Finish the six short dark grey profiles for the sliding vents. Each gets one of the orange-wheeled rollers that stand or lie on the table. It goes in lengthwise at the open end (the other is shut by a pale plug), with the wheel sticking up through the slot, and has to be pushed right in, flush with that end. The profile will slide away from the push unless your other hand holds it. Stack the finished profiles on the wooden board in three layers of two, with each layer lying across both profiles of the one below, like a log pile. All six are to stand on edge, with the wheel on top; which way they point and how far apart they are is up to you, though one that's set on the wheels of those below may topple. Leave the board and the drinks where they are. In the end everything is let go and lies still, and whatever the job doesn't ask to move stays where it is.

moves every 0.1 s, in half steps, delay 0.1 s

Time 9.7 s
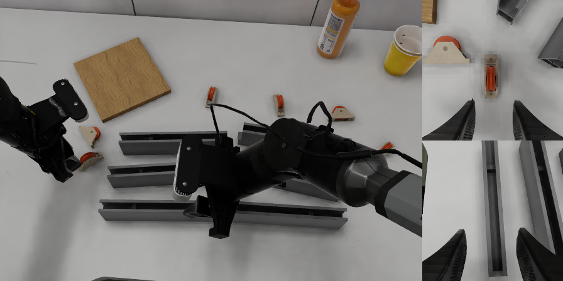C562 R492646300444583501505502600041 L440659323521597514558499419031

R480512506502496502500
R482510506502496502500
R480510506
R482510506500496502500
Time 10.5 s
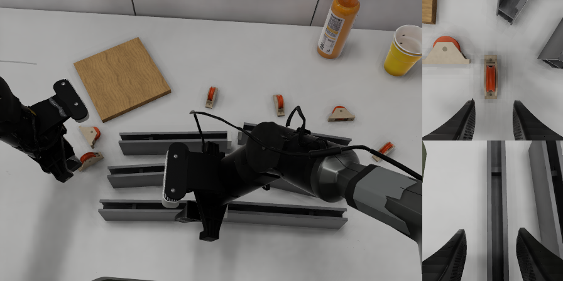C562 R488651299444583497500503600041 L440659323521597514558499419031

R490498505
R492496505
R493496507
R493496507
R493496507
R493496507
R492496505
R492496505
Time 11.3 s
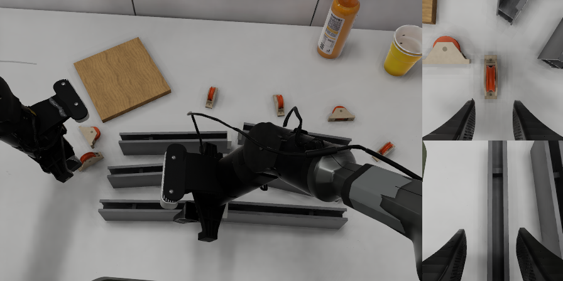C562 R487652299444583497500503600041 L440659323521597514558499419031

R494496505
R496498504
R496498504
R496498502
R496498504
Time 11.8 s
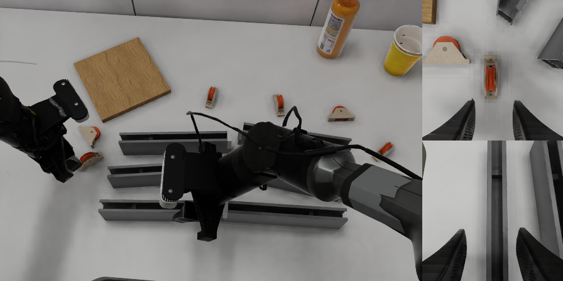C562 R487652300444583497500503600041 L440659323521597514558499419031

R496498504
R496498502
R496498502
R496496504
R496496504
R496498502
R496498502
R496498502
R496498502
R496498502
R496498502
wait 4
R500508504 L500504504
R500516504500502500500 L503510508
R501530506 L505520510
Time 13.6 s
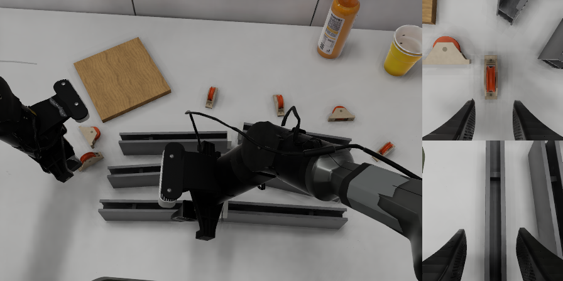C562 R486652300443582498500503600041 L440660323521597514558499419031

R503542506 L505526510
R504536502 L505520508
R506536497 L502520504
R506534495 L500520500
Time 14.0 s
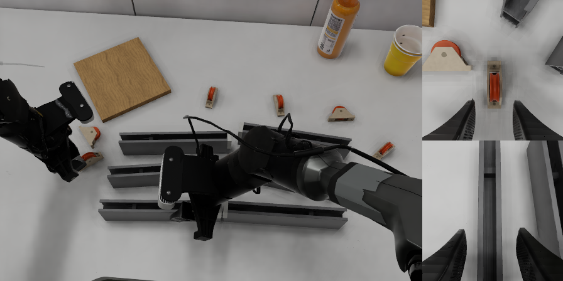C562 R485657301443582499500502600041 L441663325521597514558499419031

R508534495 L500522498
R508528495 L500518496
R508522495 L499518492
R508518495 L499520492
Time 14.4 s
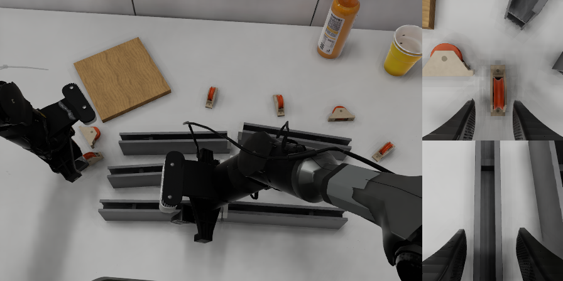C562 R485661302443582499501501600041 L441665326521597515558500419031

R507518493 L497522492
R507516493 L497520490
R508512495 L497518490
R508510495 L497518490
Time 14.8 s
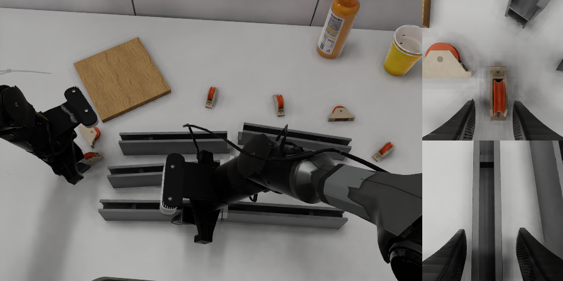C562 R485662302443582500501501600041 L441668326521597515558500418031

R507508493 L497514492
R507508493 L497510492
R507506493 L497506492
R508506495 L497504490
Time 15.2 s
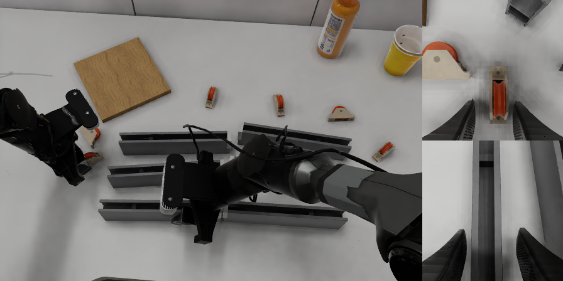C562 R485663302443582500501501600041 L441669326521597515558500418031

R508506495 L497504490
R508506495 L497504490
R507506493 L497504490
R507506493 L497504492
R507506493 L497504494
R506506495 L498502496
R506504495
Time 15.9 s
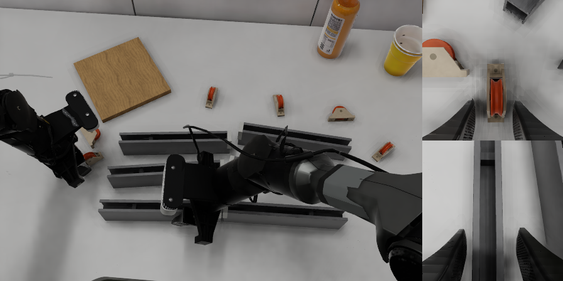C562 R486663301443582499501501600041 L441670325521597514558499418031

R506504495
R506504495
R506504495
R504504496
R503504494
R505504493
R506504495
R506504495
R504504496
R506504495
R506504495
R506504495
R504504496
R504504496
R504502496
R504502496
R504502496500502498460 L500500500500500500470
R504502496500502498460 L500500500500500500470
R504502498500502500475 L500500500500500500484
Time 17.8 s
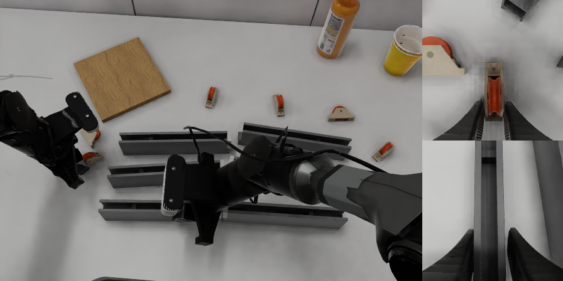C562 R486663301443582499501501600024 L441670325521597514558499418015

R504500498500502500480 L500500500500500500488
R504500498498502500480 L500500500500500500488
R504502498498500500480 L500500500500500500488
R504502498
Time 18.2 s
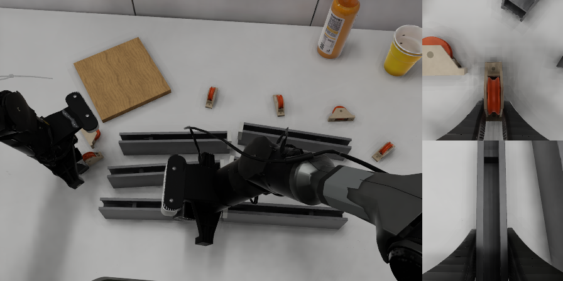C562 R486663301443582500501501600021 L441670325521597514558499418013

R504502498
R502502496 L500484500
R502502496 L500468500500502500490
R502500496 L502442500498506498490
R502502496 L502420500496512498490
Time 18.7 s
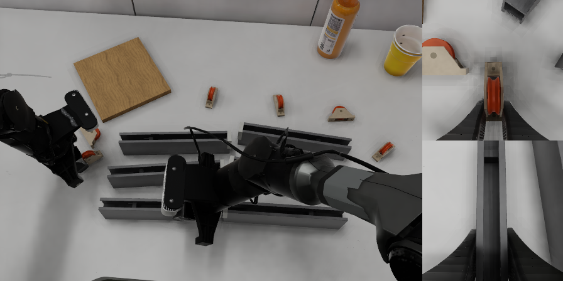C562 R486663301443582500501501600021 L441668325521597514557499418013

R502502496 L500424500496510500490
R502502496 L498426482496514500490
R502500496 L499428466494518501490
R502502496 L501446440494520501490
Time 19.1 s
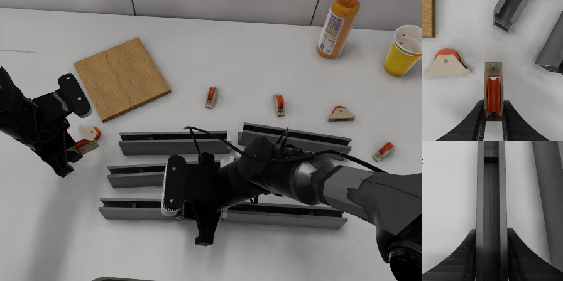C562 R486663301443582500501501600021 L442656324523597511552498415013

R502502496 L503466423494522501490
R502500496 L502484413494522501490
R502500496 L504498407492522501490
R502502496 L506504413494522501490
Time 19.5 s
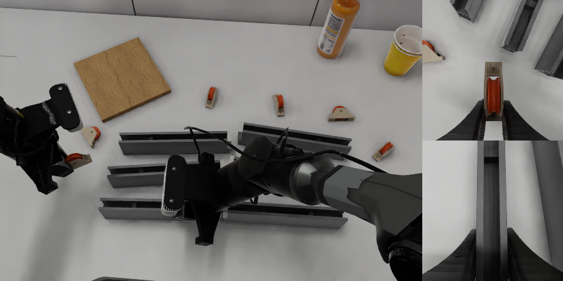C562 R486663301443582500501501600021 L442651313524597507543496410013

R502502496 L506506429494518501490
R502500496 L506518451496514498490
R502500496 L505526471496512498490
R502502496 L505524486498508498490
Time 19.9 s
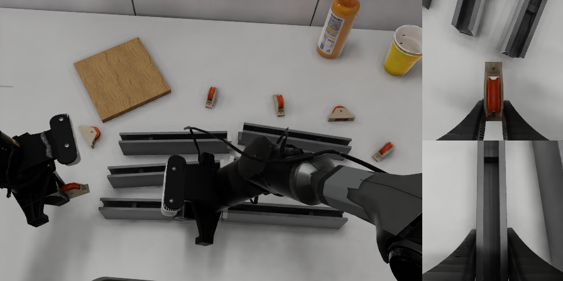C562 R486663301443582500501501600021 L442653302525597502535493407013

R502502496 L504522496500506500490
R502500496 L504522498500506500490
R502500496 L504524498
R502502496 L504522498498506498490
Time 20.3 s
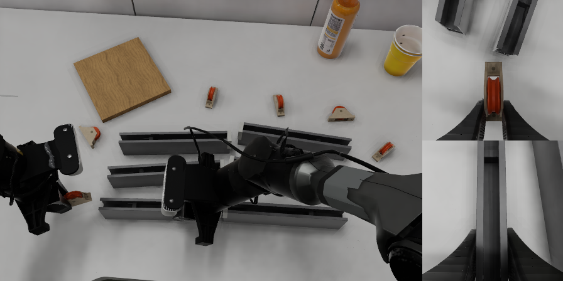C562 R486663301443582500501501600021 L442656301525597501532493406014

R502502496 L504518500
R502502496 L502518500
R502502496 L500518498498504500490
R502500496 L500516498
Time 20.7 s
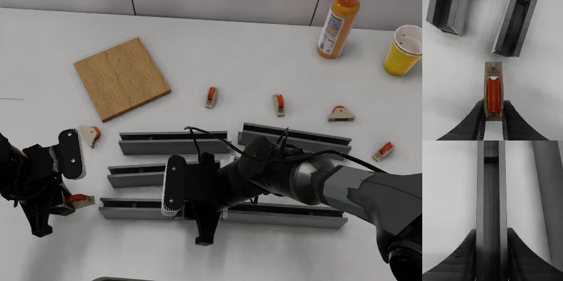C562 R486663301443582500501501600021 L443659301526597500529492405014

R502500496 L500510498
R502500496 L502506498
R502500496 L502504498
R502502496
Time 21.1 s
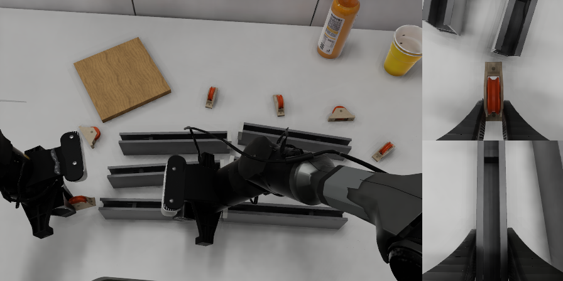C562 R486663301443582500501501600021 L443660301526597500528492404014

hold
hold
hold
hold
hold
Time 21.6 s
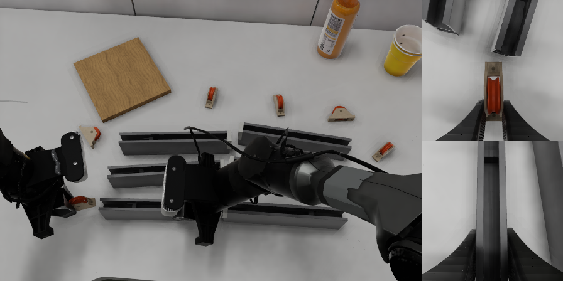C562 R486663301443582500501501600021 L443661301526597499529492405014

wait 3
L502500500498498500490
L504500498
L508500497498496500490
L508498497
L510498497500500500490
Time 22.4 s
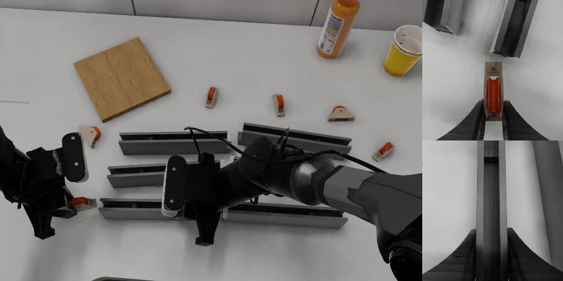C562 R486663301443582500501501600021 L443661300526597499529491405014

L508498497500506500490
L512498495502514500490
L514498495504520500490
L514498495504522500490
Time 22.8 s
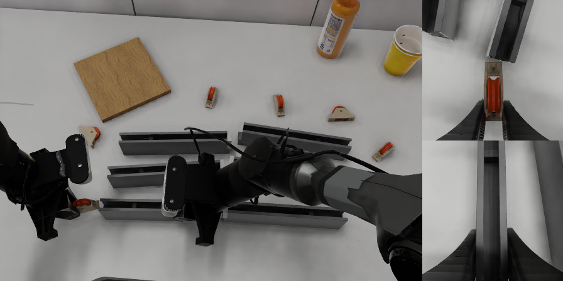C562 R486663301443582499501501600021 L445661300526597498527491404014

L512498497504520500490
L508500501506518499490
L507500505506518501490
L507502511508522501490
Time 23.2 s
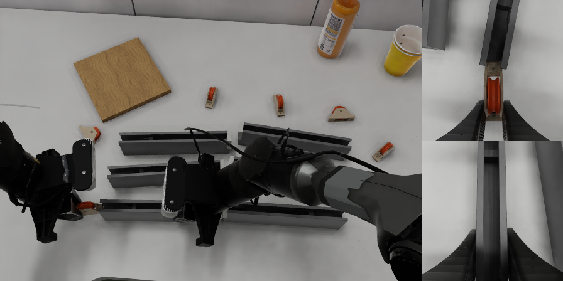C562 R486663301443582499501502600021 L446661299526597498517493402014

L505502516510528501490
L503500514508524501490
L503500514508520501490
L503498516508518501490
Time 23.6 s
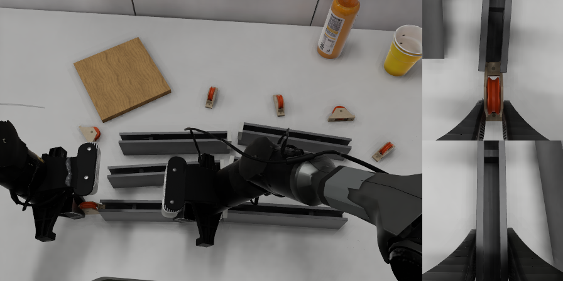C562 R486663300443582499501502600021 L447662300525597498506496400014

L503498514508514501490
L501496510506510501490
L503500510504506502490
L503502508
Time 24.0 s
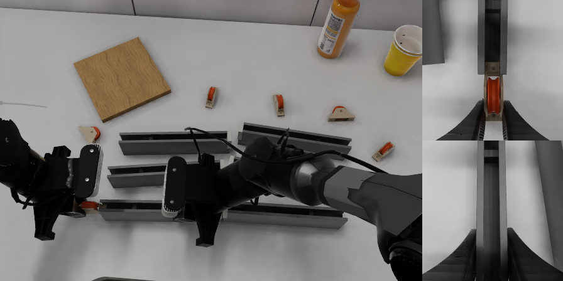C562 R486663301443582499501502600021 L447662301525597498501497400014

L503508508
L503510508
L503510508
L507508505
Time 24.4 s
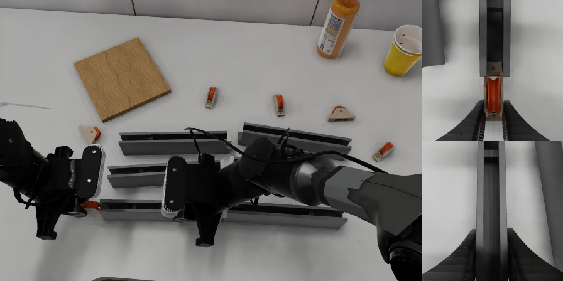C562 R486663301443582499501502600021 L447663301525597498500498400014

L512508503
L516506501
L518506500
L516504501
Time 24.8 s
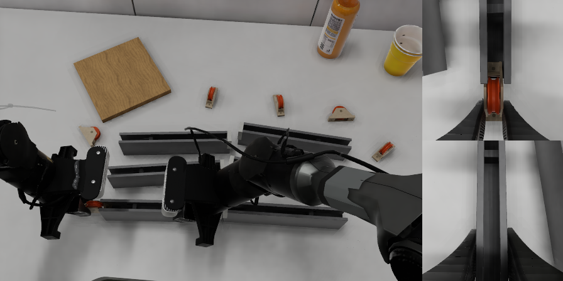C562 R486663301443582499501502600021 L449664302525597499498500400014

L516504501
L518504500
L514504501
L512504501
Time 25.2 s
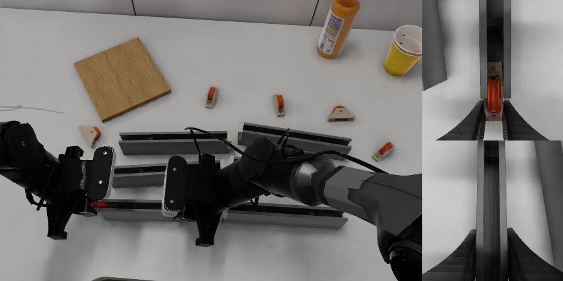C562 R486663301443582499501502600021 L451664302525597499498500400014

L510504501
L506504501
L504504500
hold
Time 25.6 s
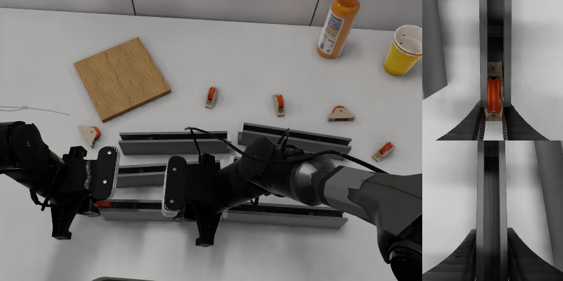C562 R486663301443582499501502600021 L452664302525597499499499400014

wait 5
L502504502500500500515
L502504502500500500515
L502504500500502502512
hold
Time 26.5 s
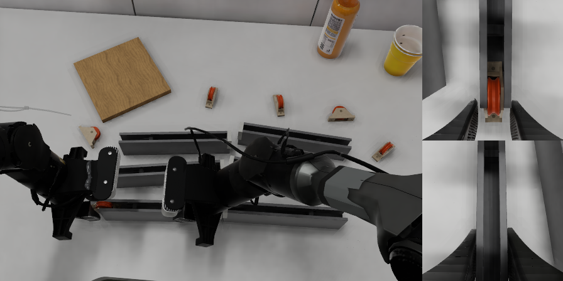C562 R486663301443582499501502600021 L452664302525597499499499400027

hold
hold
L482502502
L466504501
L452506500
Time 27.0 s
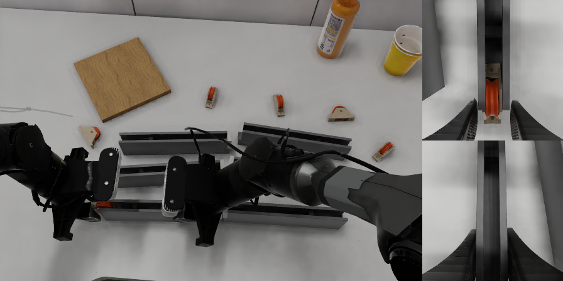C562 R486663301443582499501502600021 L452665301525597498499498400027

L448504499
L466500501
L484496501
L496494502
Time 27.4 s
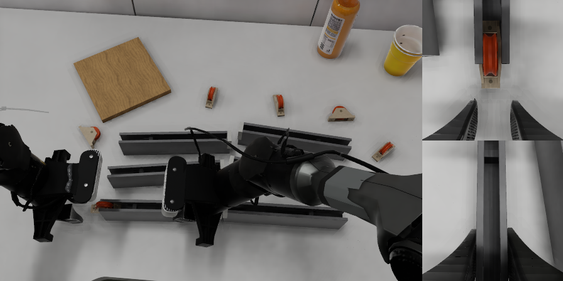C562 R486663301443582499501502600021 L445666301524597498499498400027

L500494502
L500494502502500498480
L500496502502500498480
L500496502502500498491
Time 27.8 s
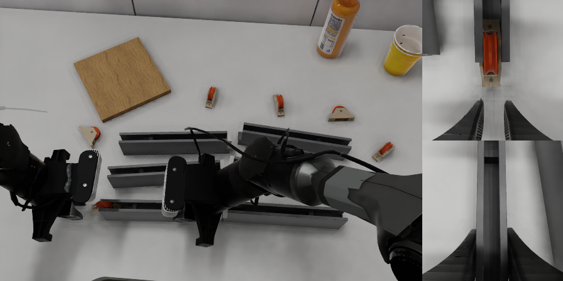C562 R486663301443582499501502600021 L445666301524597498498499400011

L500496502
L498496502
L498496502
L504496502
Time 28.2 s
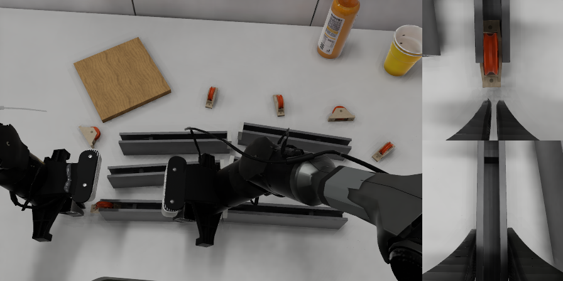C562 R486663301443582499501502600021 L445666301524597498498499400005

L510496499
L518496500
L528496501
L534496501
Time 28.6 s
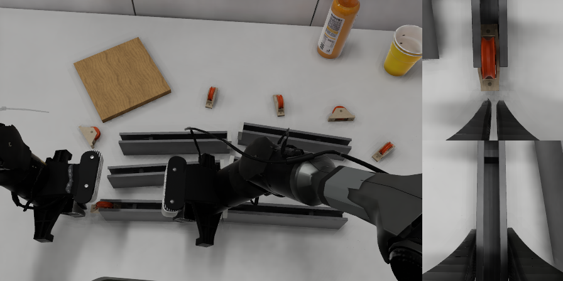C562 R486663301443582499501502600021 L446666301524597498497498400005

L537496505
L537496507
L537496507
L537498507
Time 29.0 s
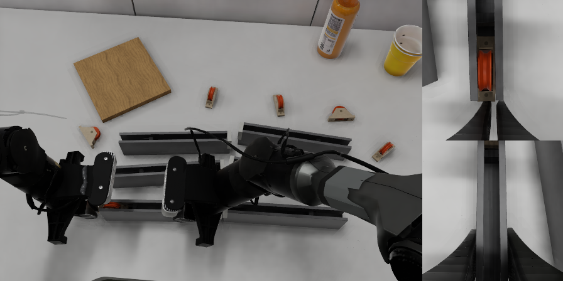C562 R486663301443582499501502600021 L451666300524597498498498400005

L541496506
L535496509
L535494509
L533492507
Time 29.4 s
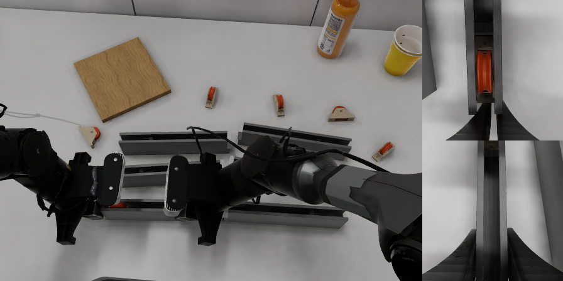C562 R487663301443582499500501600021 L453666300522597497498498400005

L531492507504500496500
R496498498 L529492507503502494500
R496498498 L529492507503502494500
R496498498 L517492509503502494500
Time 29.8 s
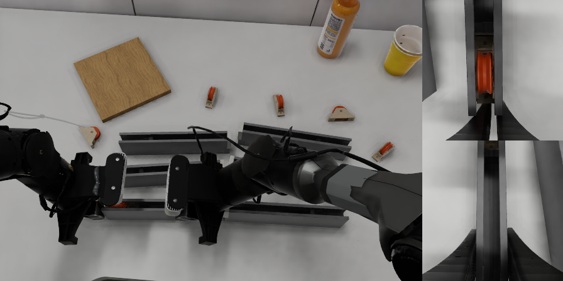C562 R487663301443582499500501600021 L453667300521598497499498400005

R496500498 L507492507503502494500
R496498498 L499492508503502494500
R496498498 L501492508503500494500
R496498498 L495492507
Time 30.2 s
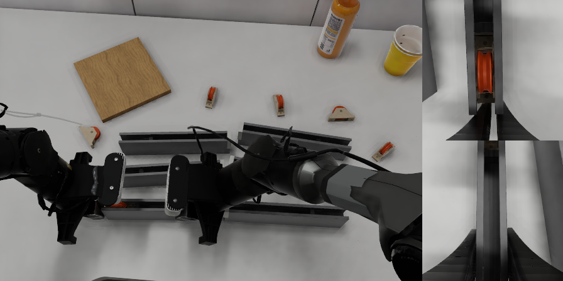C562 R487663301443582499500501600021 L453666300523597497498498400005

R496498498 L490494505
R496500498 L486494503
R496500498 L482496504
L482496502
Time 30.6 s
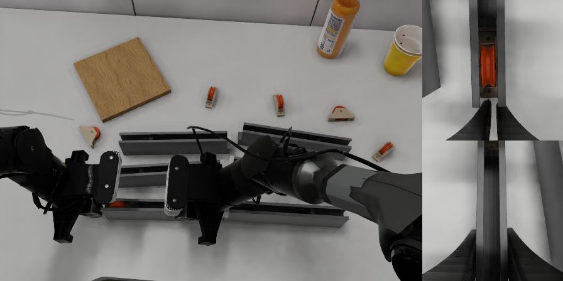C562 R487663301443582499501502600021 L452666301524597498498499400005

L486496501
L492496501
L498496500
hold
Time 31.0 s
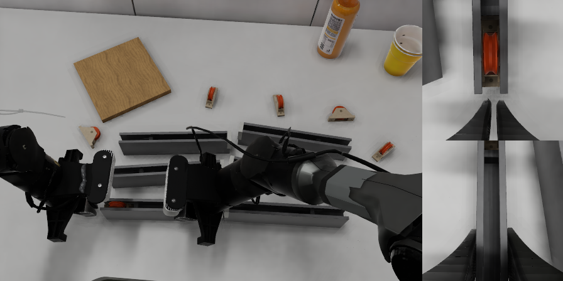C562 R487663301443582499501502600021 L450666301525597499498499400005

hold
hold
hold
hold
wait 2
